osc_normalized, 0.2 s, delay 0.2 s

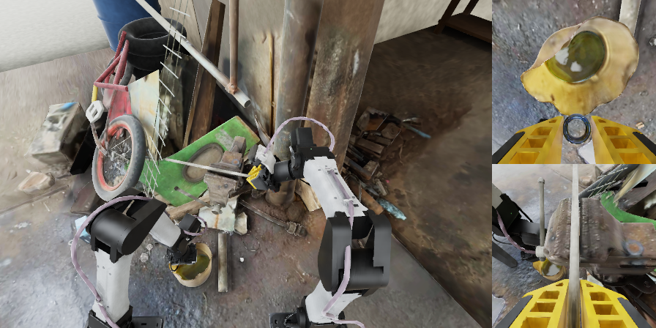R 361 -100 609, 19 82 -54, 97 -24 -2, 8. L 240 137 269, 9 2 -100, 5 -100 -2, 23. Camera -71 -66 1204, 63 -3 -77, -2 -100 1

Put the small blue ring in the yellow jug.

[0.000, 0.000, 0.000, 0.000, 0.000, 0.000, 1.00, -0.002, 0.000, -0.045, 0.003, 0.013, -0.001, 1.00]
